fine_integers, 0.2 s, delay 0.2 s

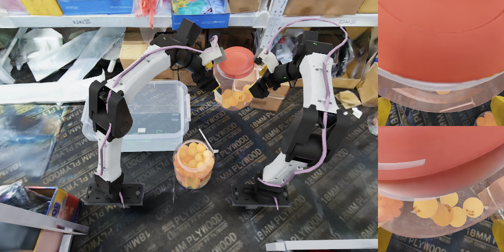R 340 -244 407, 35 56 -75, 83 -56 -4, 93. L 370 -91 407, 16 -71 -69, -98 -22 0, 93. Camera -197 -12 1011, 50 1 -86, 1 -100 0
33988,-24416,40723,-23404,-12223,-8609,9342,36985,-9085,40709,19552,-15676,8383,9251

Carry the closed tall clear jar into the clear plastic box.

33675,-15985,43725,-21631,-13310,-9336,9414,34605,-5614,43656,18337,-15557,8984,9288
